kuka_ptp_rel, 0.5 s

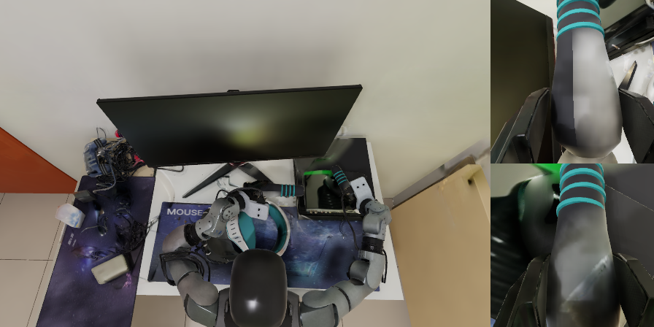R joints -51 -59 6 31 16 39 54, 387 -316 124, 67 23 -71, 42 -90 11, 42. L joints -70 49 -34 -28 -1 40 -49, 334 -9 233, 53 -71 -47, -63 4 -78, 53. Camera 30 36 1047, 44 3 -90, 6 -100 0

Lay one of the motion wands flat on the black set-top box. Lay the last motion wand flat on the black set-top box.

R: PTP_REL {A1 0.14, A2 0.06, A3 -0.07, A4 -0.10, A5 -0.12, A6 0.03, A7 0.01}
R: GRIP(71.5)
L: GRIP(12.2)
